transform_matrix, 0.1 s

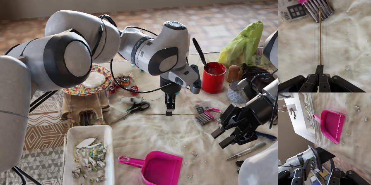R 281 -258 162, -17 84 -52, -18 -55 -82, 42. L 545 -181 39, 0 0 -100, -98 19 0, 2. Camera -349 82 887, 76 -13 -63, -17 -99 0
right matrix: 0.968 -0.183 -0.172 0.281 0.045 -0.546 0.837 -0.258 -0.246 -0.818 -0.520 0.162; gripper: 0.042
left matrix: -0.191 -0.982 -0.003 0.545 -0.982 0.191 -0.003 -0.181 0.003 0.002 -1.000 0.039; gripper: 0.002

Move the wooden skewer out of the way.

right matrix: 0.968 -0.183 -0.172 0.281 0.045 -0.546 0.837 -0.258 -0.247 -0.818 -0.520 0.162
left matrix: -0.061 -0.998 -0.003 0.581 -0.998 0.061 -0.004 -0.193 0.004 0.002 -1.000 0.040; gripper: 0.000
